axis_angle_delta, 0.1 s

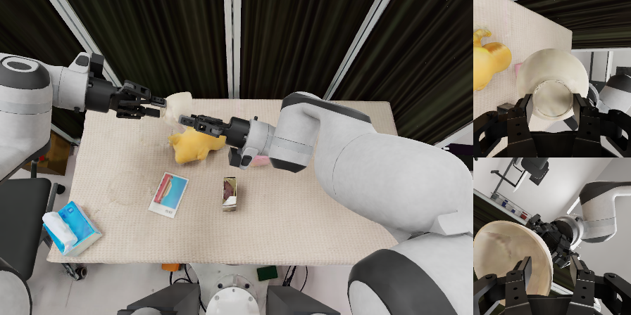R 538 136 308, 14 97 21, -62 -8 78, 45. L 567 217 309, 10 -86 -50, 5 -50 87, 45. Camera 220 7 871, 36 0 -93, 3 -100 1

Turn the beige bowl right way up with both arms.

right position: 0.3 0.1 -0.1; rotation: 0.62 0.60 -0.50 0.6; gripper: 4.5
left gripper: 2.0
